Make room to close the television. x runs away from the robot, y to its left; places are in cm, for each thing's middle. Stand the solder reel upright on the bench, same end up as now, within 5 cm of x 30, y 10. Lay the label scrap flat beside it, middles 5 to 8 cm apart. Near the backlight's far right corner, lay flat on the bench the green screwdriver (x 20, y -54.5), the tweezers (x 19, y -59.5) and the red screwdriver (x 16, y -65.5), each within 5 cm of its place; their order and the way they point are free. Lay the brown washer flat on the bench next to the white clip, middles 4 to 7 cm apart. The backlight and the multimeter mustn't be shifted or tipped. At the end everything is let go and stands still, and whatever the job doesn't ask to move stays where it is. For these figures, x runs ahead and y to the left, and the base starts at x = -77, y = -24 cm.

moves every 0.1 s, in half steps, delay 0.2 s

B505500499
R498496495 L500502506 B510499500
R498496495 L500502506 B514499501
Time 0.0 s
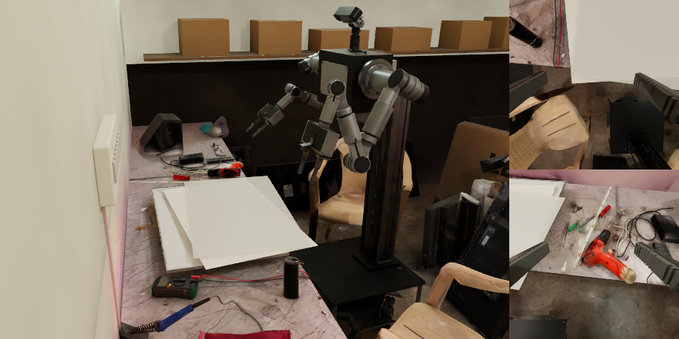C520 R494653801426562474466499594092e606632857 L544639607470595490470500595092e591629617 E500550

R499496497 B517498501
R499496497 B518498501
R497498497 B518497501
B519497501
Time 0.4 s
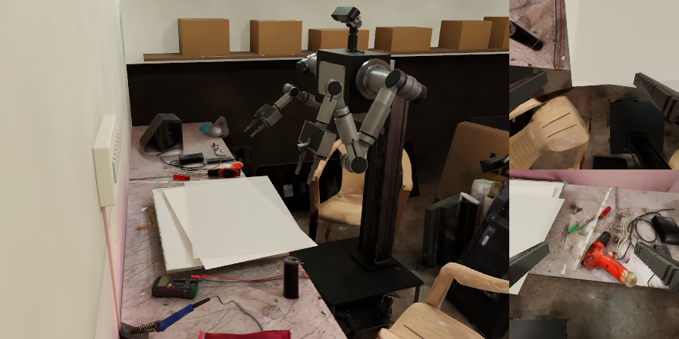C520 R491653800426562474466499594092e603632856 L541639606470595490470500595092e588629616 E500550

B519497501
B519498501
B518498501
B518498501
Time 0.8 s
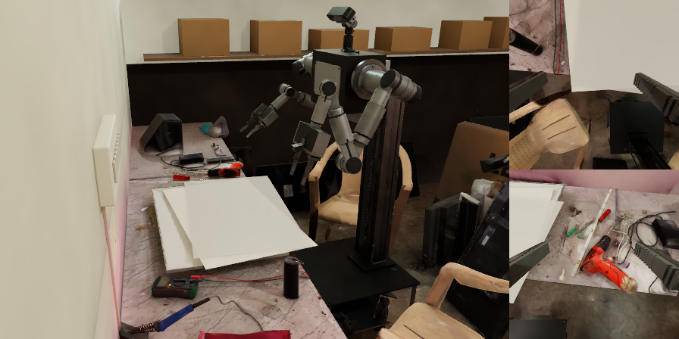C520 R486653799426562474466499594092e598632855 L536639605470595490470500595092e584629614 E500550

B518498501
B518497501
B518497502
B518497502
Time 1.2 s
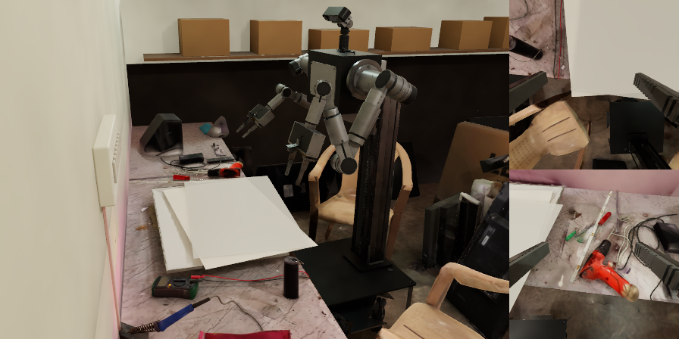C520 R481653797426562474466498594092e594632853 L531639604470595490470500595092e579629613 E500550

B518498502
B518498501
B518498501
B518497501
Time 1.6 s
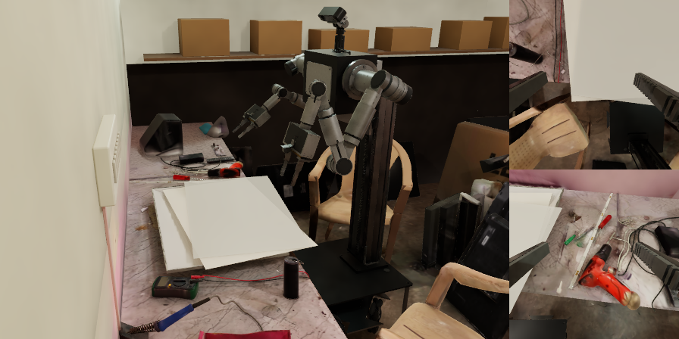C520 R477653796426562474466498594092e588632852 L527639602470595490470500595092e575629612 E500550

B519497501
B519497502
B519498502
B518498502
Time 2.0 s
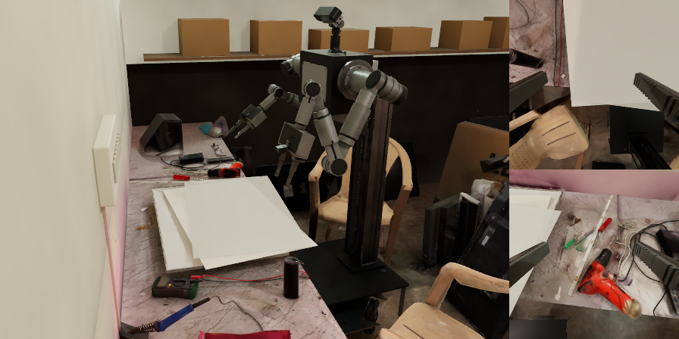C520 R472653794426562474466498594092e584632851 L523639601470595490470500595092e570629611 E500550

B518498501
B518498501
B518497501
B518497502
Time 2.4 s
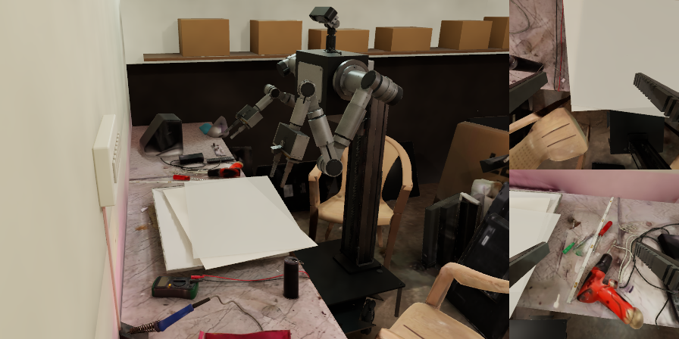C520 R467653793426562474465498594092e578632850 L518639599470595490469500595092e566629609 E500550

B518497502
B518498501
B519498501
B519498501
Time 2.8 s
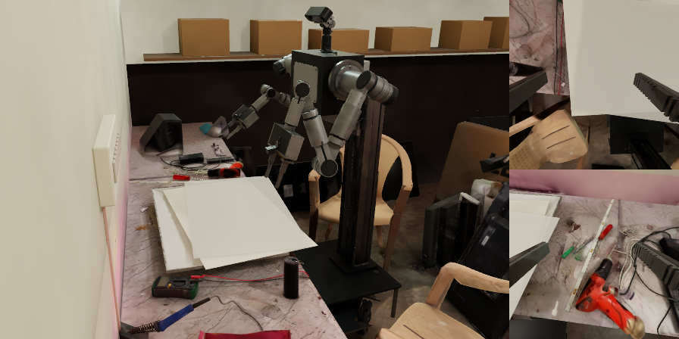C520 R462653791426562473465498594092e573632848 L514639598470595490469500595092e562629608 E500550

B519497502
B518497502
B518497502
B518498501
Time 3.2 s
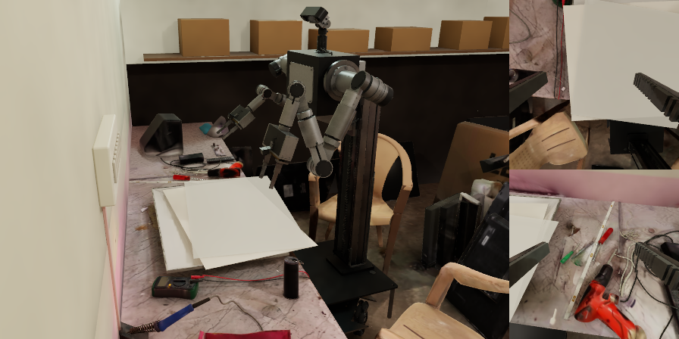C520 R457653790426562473465498594092e568632847 L509639596470595490469500595092e557629607 E500550

B518498501
B518498501
B518497501
B518497501
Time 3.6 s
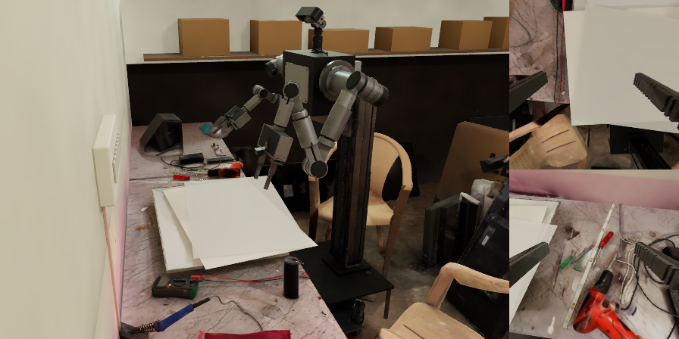C520 R452653788426562473465498594092e563632846 L505639595470595490469500595092e553629605 E500550

B518497502
B518498502
B519498501
B519498501
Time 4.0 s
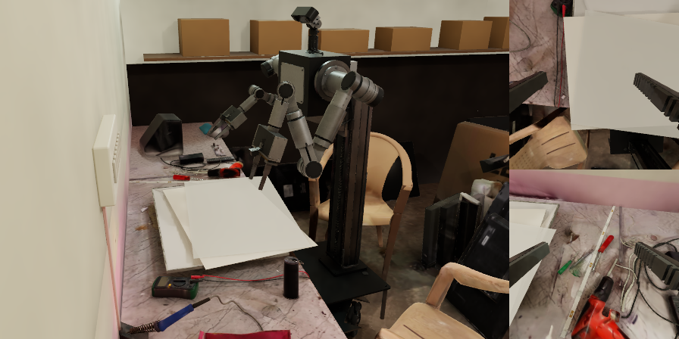C520 R447653786426562473464498593092e558632844 L501639594470595490468500595092e548629604 E500550

B519497501
B518497502
B518497502
B518498502
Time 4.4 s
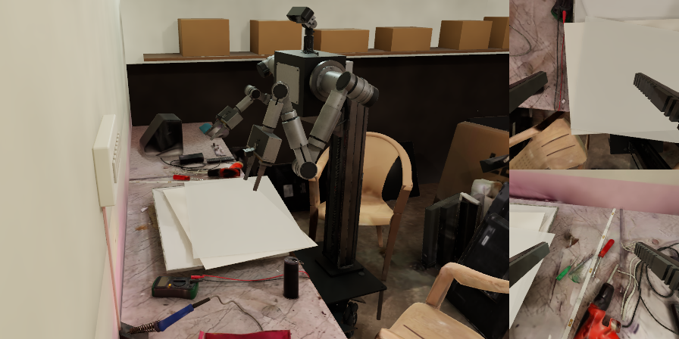C520 R442653785426562473464498593092e553632843 L496639592470595490468500595092e544629603 E500550

B518498501
B518498501
B518497501
B518497501
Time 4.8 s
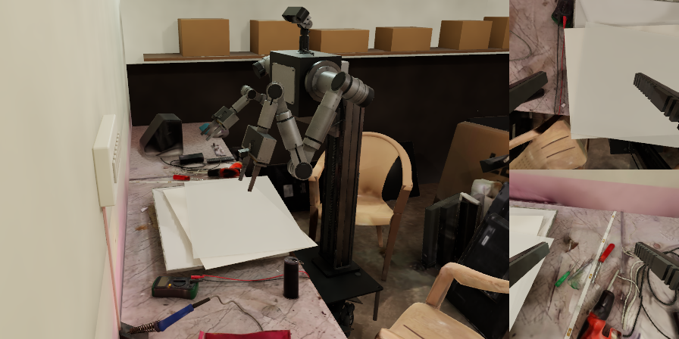C520 R437653783426562473464498593092e548632842 L491639590470595489468500595092e539629601 E500550

B519497502
B519497502
B519498501
B518498501
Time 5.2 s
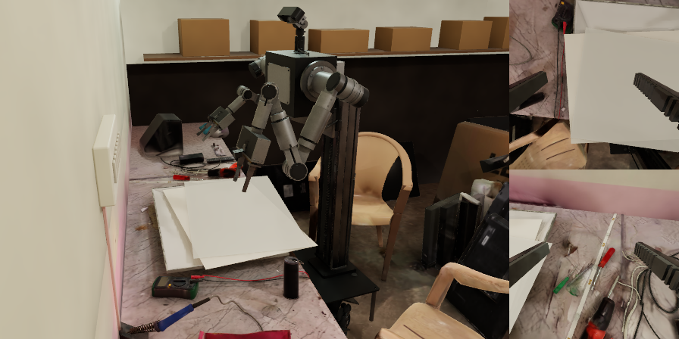C520 R433653782426562472464498593092e544632840 L488639589470595489468500595092e535629600 E500550

B518498501
B518497502
B518497502
B518497501
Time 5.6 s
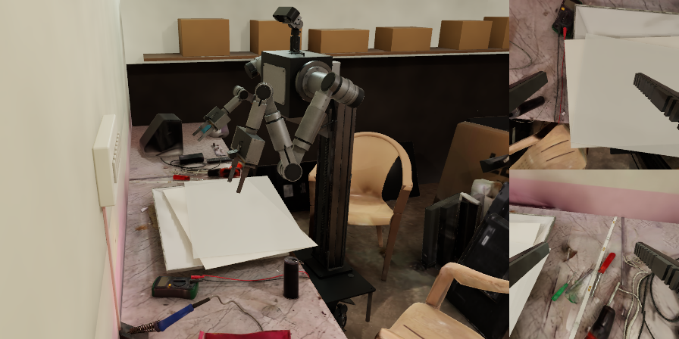C520 R428653780427562472464498593092e538632839 L483639588470595489467500595092e531629598 E500550

B518498501
B518498501
B518498502
B518497502
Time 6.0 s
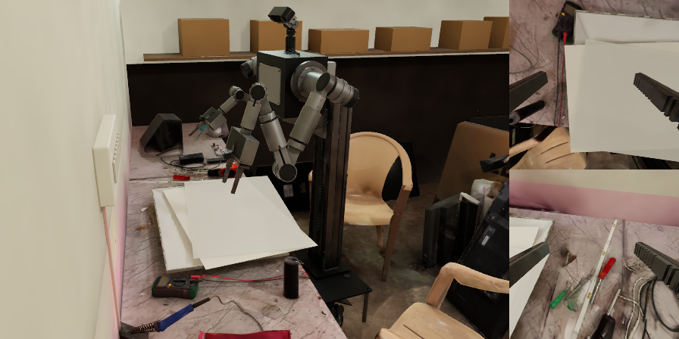C520 R423653778427562472463498593092e534632838 L479639586470595489467500594092e526629597 E500550

B519497501
B519497501
B519498501
B518498501
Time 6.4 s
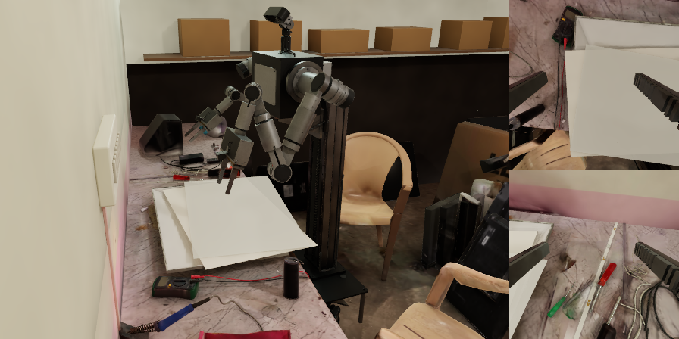C520 R418653777427562472463498593092e529632836 L474639585470595489467500594092e522629596 E500550

B518498502
B518497502
B518497502
B518497501
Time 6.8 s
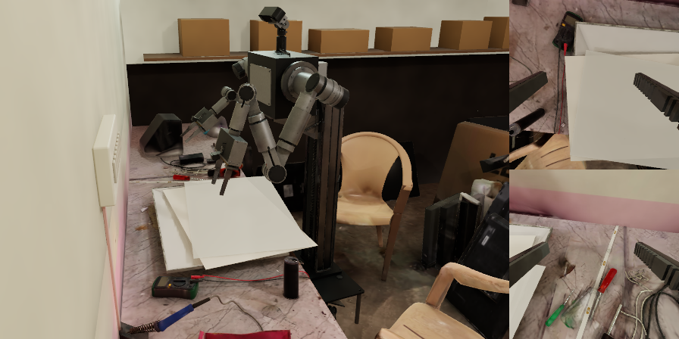C520 R413653775427562472463498593092e524632835 L470639583470595489467500594092e517629594 E500550

B513498501
B508499501
hold
hold
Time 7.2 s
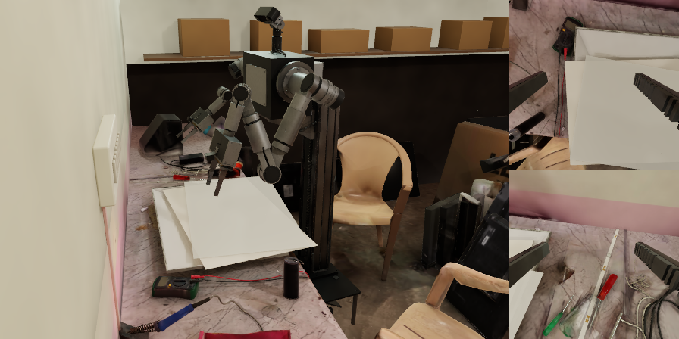C520 R409653773427562471463498593092e519632834 L466639582470595489467500594092e514629593 E500550

hold
hold
L507506499500494500460
L517514496503488499460
L537528494506476496460
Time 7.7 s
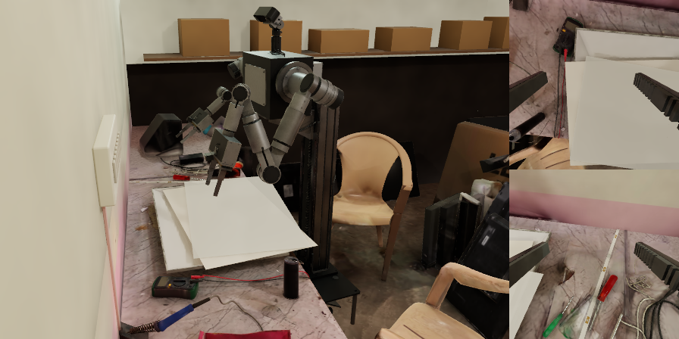C520 R409653773427562471463498593092e519632833 L466639581470595489466500594087e514629593 E500550

L555542492508466497465
L575560490510454496479
L592572486512442492491
L601578485513438490500
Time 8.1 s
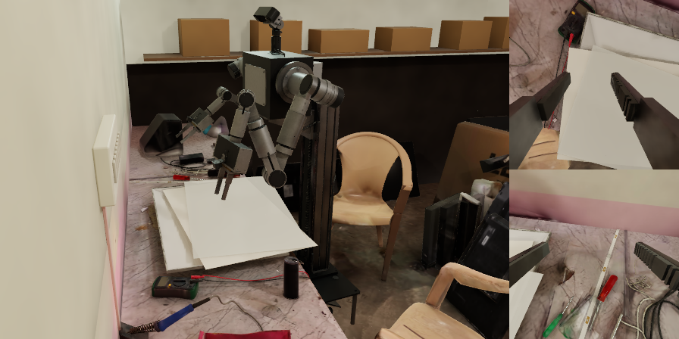C520 R409653773427562471462498593092e519632833 L475646580474596487447497585041e520635596 E500550

L605580487515436491500
L607582486514434493500
L607582486514434493500
L607582488515434491500
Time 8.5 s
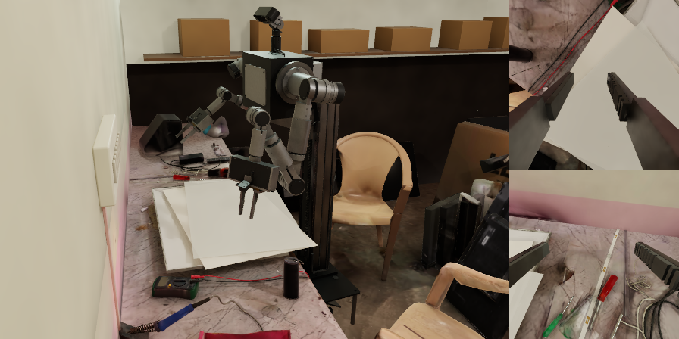C520 R409653773427562471462498593092e518632833 L496662576485598488414494551036e536644606 E500550

L605582487515434491500
L595574489514442493500
L585564492511448494500
L561546493509462495500
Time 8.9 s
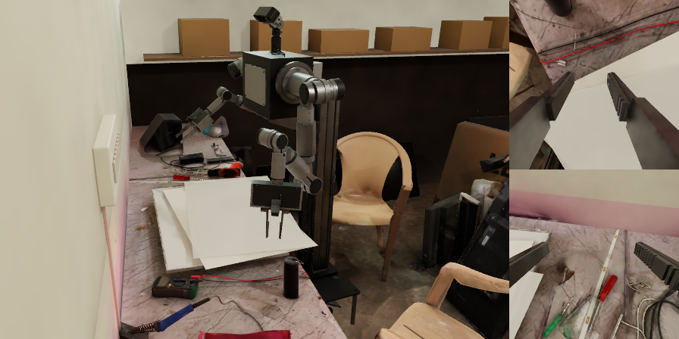C520 R409653773427562471462498593092e518632833 L518679573496600493400496503035e551648618 E500550

L544534494506472496500
L525520497503484499500
L513510499503492499500
L504504500e489500506
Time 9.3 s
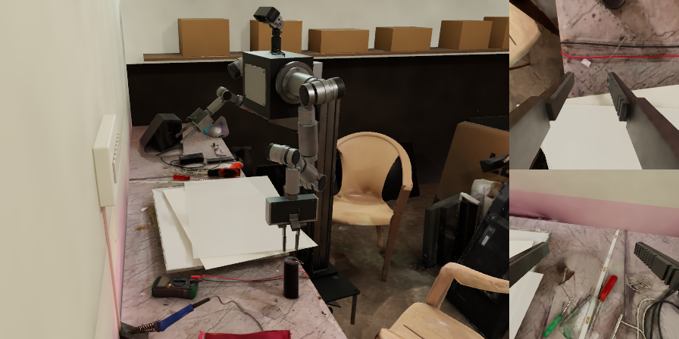C520 R409653773427562471462498593092e518632833 L531689571500600498403500475035e556648624 E500550

Le489500506
hold
hold
hold
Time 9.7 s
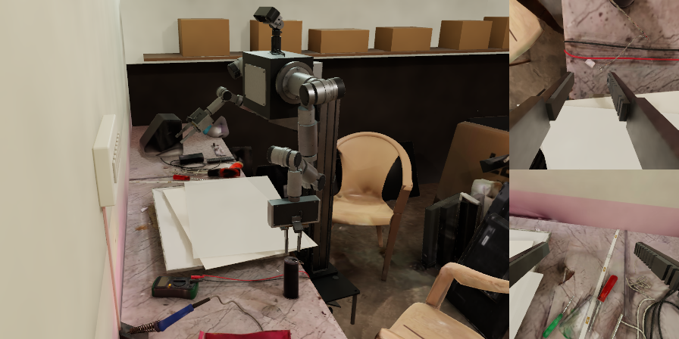C520 R409653773427562471462498593092e518632833 L532690571500600499403500474035e556648625 E500550

L503516508499510502500
L505530513499522502500
L506556511500514500500
L502576505
L501568503
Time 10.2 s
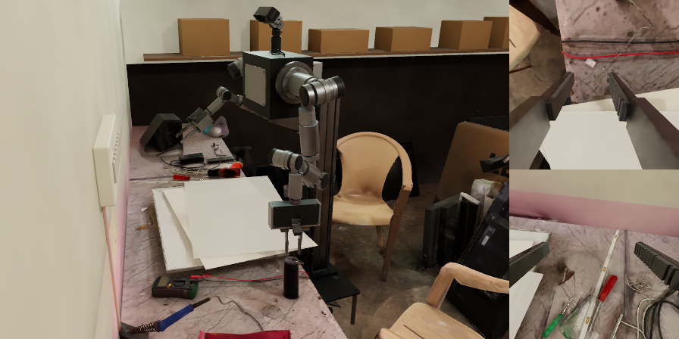C520 R409653773427562471462498593092e518632833 L532694572499600498402499482035e559648628 E500550

L501558503
L502540501
L502526501
L500516496
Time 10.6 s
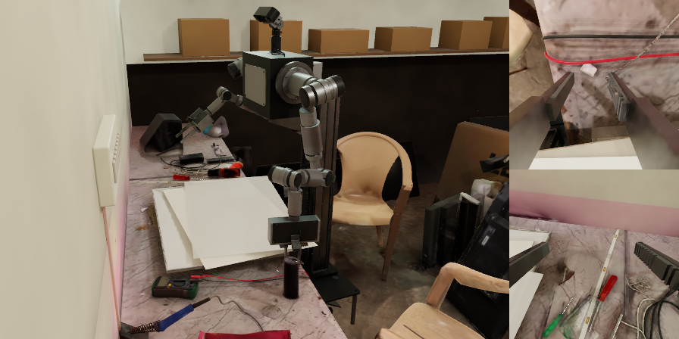C520 R409653773427562471462498593092e518632833 L532708573499600499401499483035e563648633 E500550

L500512494
L502506496
hold
hold
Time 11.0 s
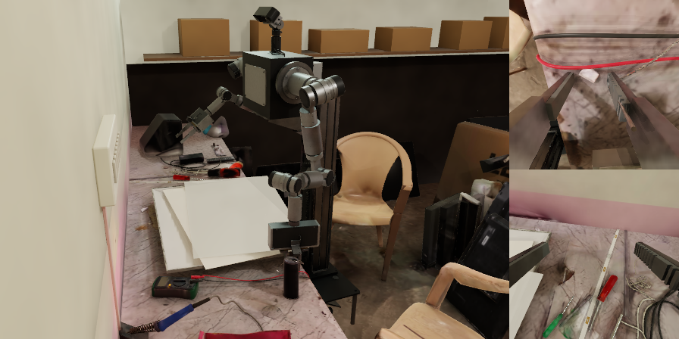C520 R409653773427562471462498593092e518632833 L532712572499600499401499483035e564648633 E500550

hold
L500500500500500500465
L500500500500500500465
L500500500500500500476
L500500500500500500482
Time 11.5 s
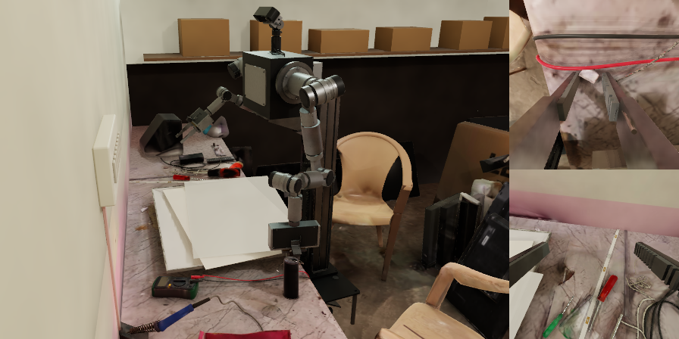C520 R409653773427562471462498593092e518632833 L532712572499600499401499483019e564648633 E500550

L500500500500500500482
L500500500500500500482
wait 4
L491494505
L483488510
L488464508
L497440501
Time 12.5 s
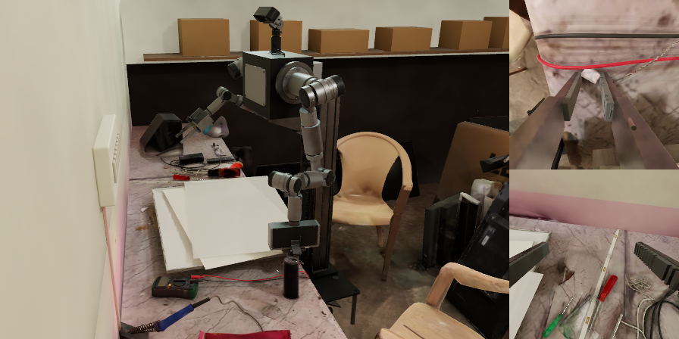C520 R409653773427562471462498593092e518632833 L532711573500600499401499483019e564648633 E500550

L491414501
L481396499
L436426498497522501490
L396458494495546502490
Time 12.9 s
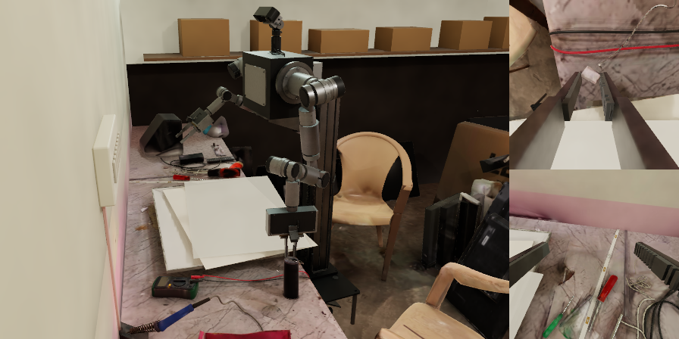C520 R409653773427562471462498593092e518632833 L530696574500600500401500483019e559648630 E500550

L379482495494552504490
L375494494494550504490
L377498495494548504490
L372496495494548504490
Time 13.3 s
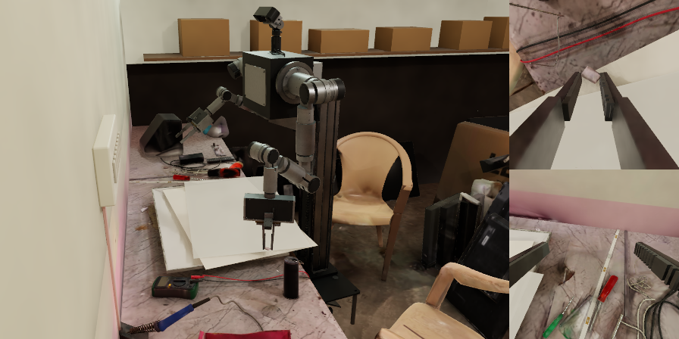C520 R408653773427562471462498593092e518632833 L508688573497600497401498514019e548648619 E500550

L374496496494548504490
L377498495494548504490
L374498496494548504490
L372496495494548504490
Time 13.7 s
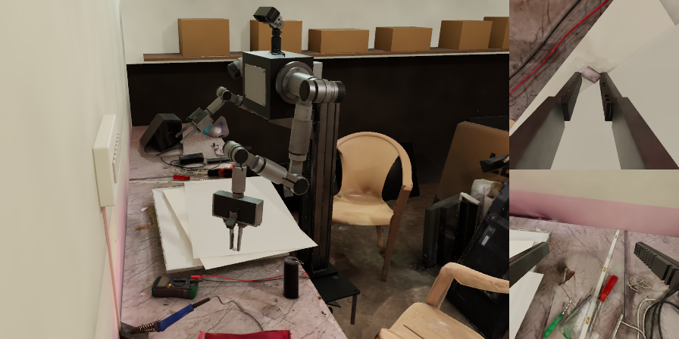C520 R408653773427562471462498593092e518632833 L481688572493600494413497549019e536645610 E500550

L372496495494548504490
L377498495494548504490
L372494495494548504490
L372494495494548504490
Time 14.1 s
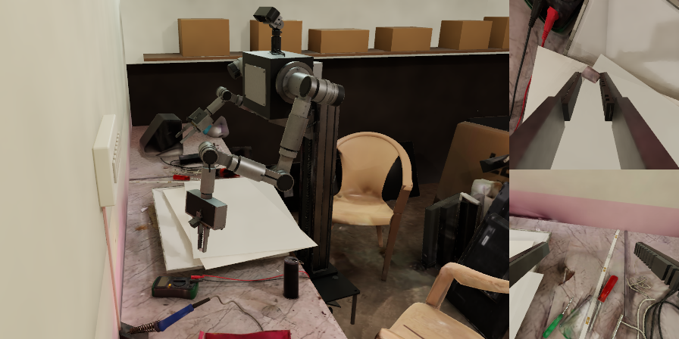C520 R408653773427562471462498593092e518632833 L454689572488599493437498577019e523637601 E500550

L381514494494546504490
L381526494494546504490
L420558495497526501490
L450580495499506502490
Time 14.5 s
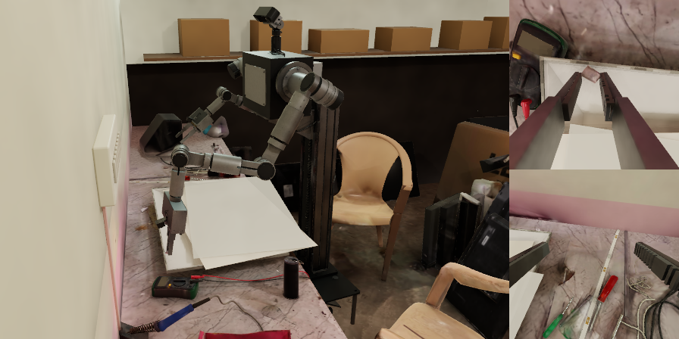C520 R408653773427562471462498593092e518632833 L428691570484599494469501595019e508625595 E500550

L477576497
L483556499
L487536499
L491524501
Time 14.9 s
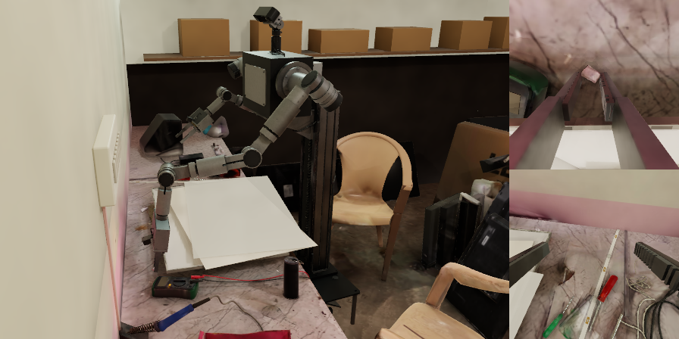C520 R409653773427562471462498593092e518632833 L419707569483598494476501597019e498616595 E500550

L496512498
L496496500
hold
hold
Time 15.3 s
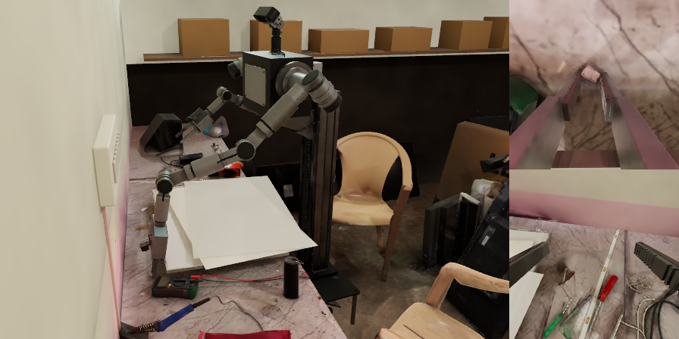C520 R408653773427562471462498593092e518632833 L417711569482598494476501597019e493610596 E500550

hold
hold
L500500500500500500514
L500500500500500500511
L500500500500500500507
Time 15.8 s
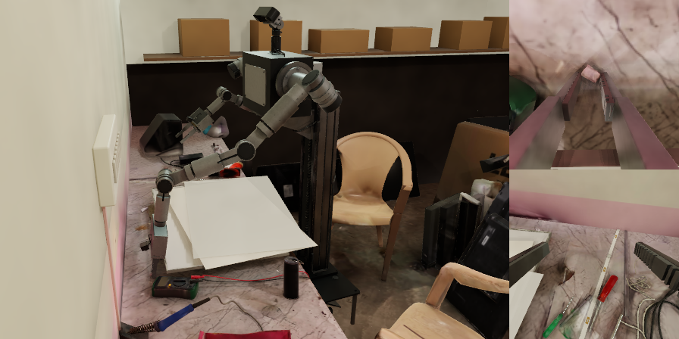C520 R408653773427562471462498593092e518632833 L417711570482598495476501597021e493611596 E500550

hold
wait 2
L502484501
L506468502
L514444502
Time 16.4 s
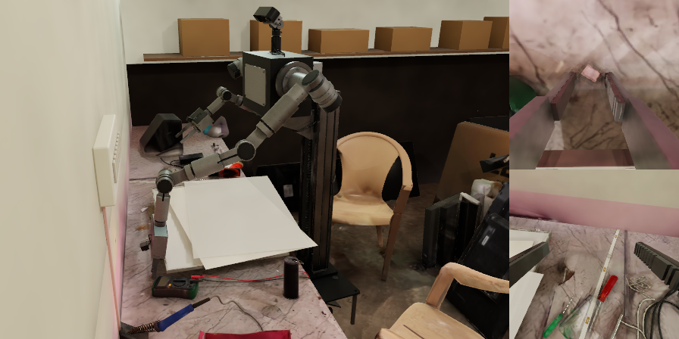C520 R409653773427562471462498593092e518632833 L417710570482598495476501597030e494612596 E500550

L521424502
L552420493499500502500
L581420486
L614456475499500502500
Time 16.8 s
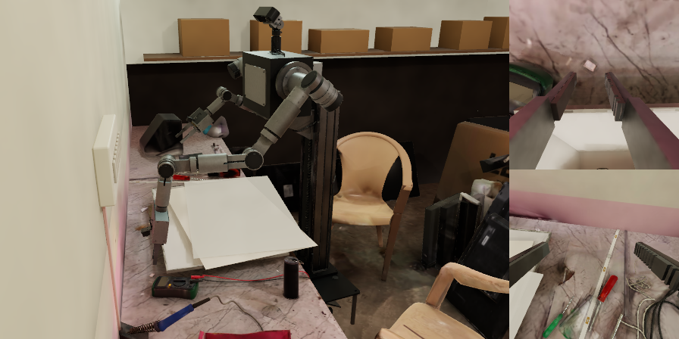C520 R409653773427562471462498593092e518632833 L420696571481598495477501597030e502620595 E500550

L621476469500500506500
L632490468500500506500
L629490471498502506500
L627488470498502506500
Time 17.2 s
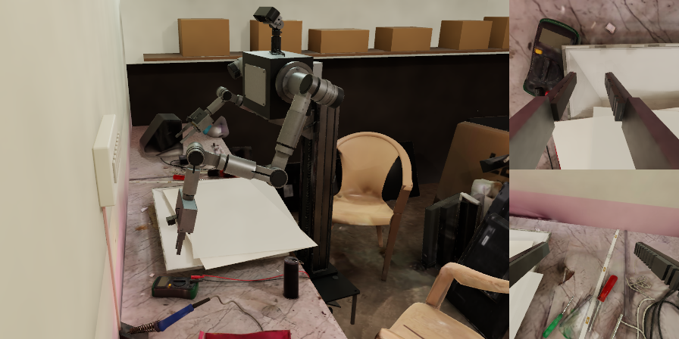C520 R409653773427562471462498593092e518632833 L445685564476597494477501597030e525634591 E500550

L624486471500500506500
L628486468500500506500
L625486469498502506500e618506497
L627486470498500506500e618500501
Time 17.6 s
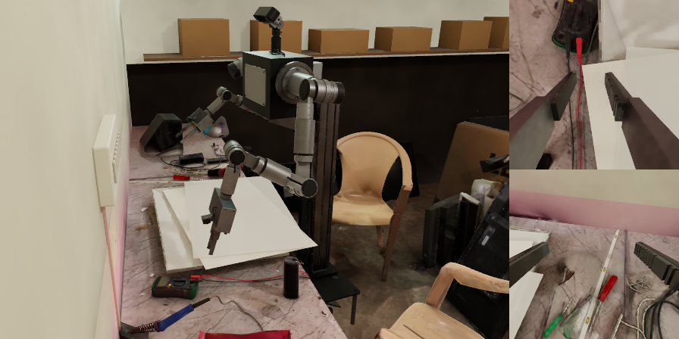C520 R409653773427562471462498593092e518632833 L469682558471596493477501597030e546640590 E500550

L624484471500500506500
L627484470500502506500
L625484469500502506500
L622484470500500506500
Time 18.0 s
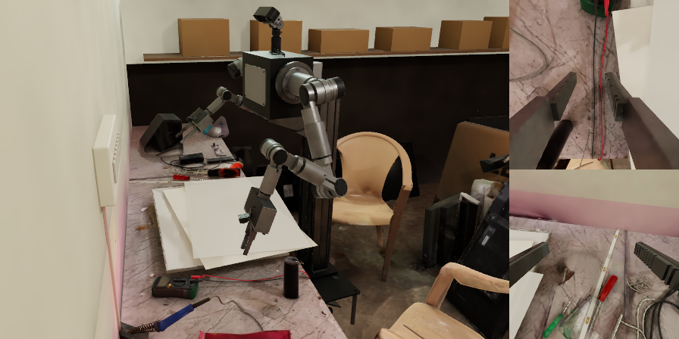C520 R408653773427562471462498593092e518632833 L496678552467594492478501598030e570641592 E500550

L620484471498500506500
L602486477498500506500
L583488482
L551494491501500503500
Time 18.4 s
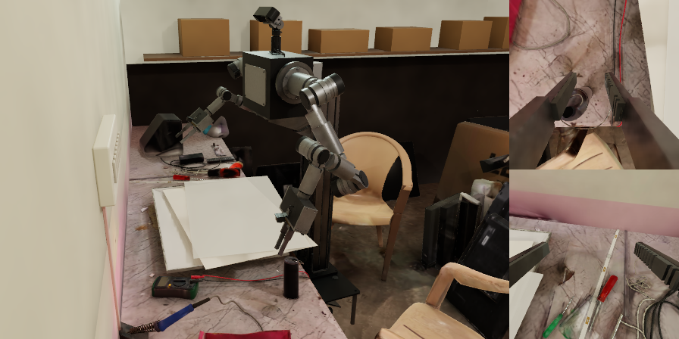C520 R408653773427562471462498593092e518632833 L521674545462592491480501598030e587638598 E500550

L532496491e507500509
L519498495e500502506
L512498496
L505498498
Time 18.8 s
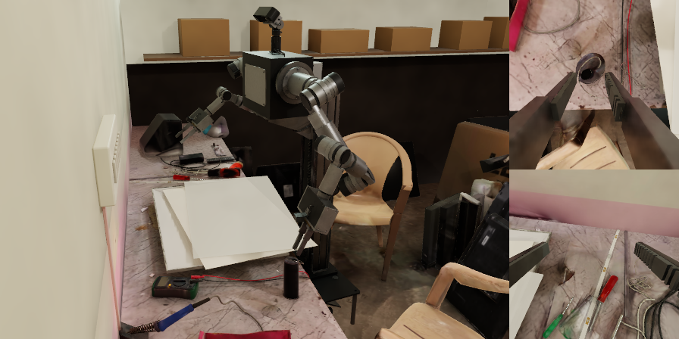C520 R408653773427562471462498593092e518632833 L532673543461592491480501598030e593636601 E500550

hold
hold
hold
L499518502499496502538
L497536503498492504538
